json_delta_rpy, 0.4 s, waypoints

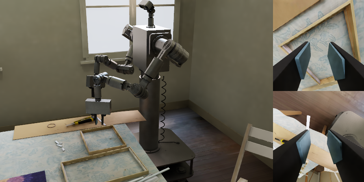R 406 -134 106, 16 23 -96, -87 -42 -24, 31. L 466 274 80, -1 0 -100, -89 46 1, 31. Base. Camera 778 1835 864, -32 -88 -34, -94 34 0

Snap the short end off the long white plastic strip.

{"right": {"position": {"x": -34.3, "y": 76.1, "z": -7.0}, "rotation": {"roll": 10.1, "pitch": 12.5, "yaw": -13.6}, "grip": 0.36}, "left": {"position": {"x": -23.4, "y": -94.1, "z": -1.5}, "rotation": {"roll": 0.0, "pitch": -0.1, "yaw": 23.9}, "grip": 0.37}, "base": {"forward": 0.0, "left": 0.1, "turn_left": 0.0}}
